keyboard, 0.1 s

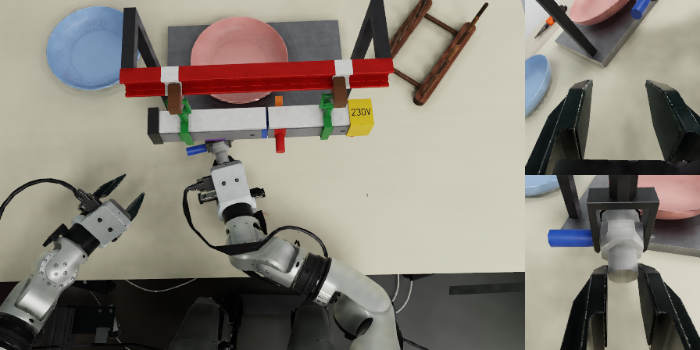R -67 753 242, -26 35 90, 96 2 27, 20. L -218 729 191, 49 34 80, 63 50 -60, 38. Camera 830, 0 96 28, 100 0 0

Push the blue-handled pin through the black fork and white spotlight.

R> a2 r2 k3 e3 l1 x20
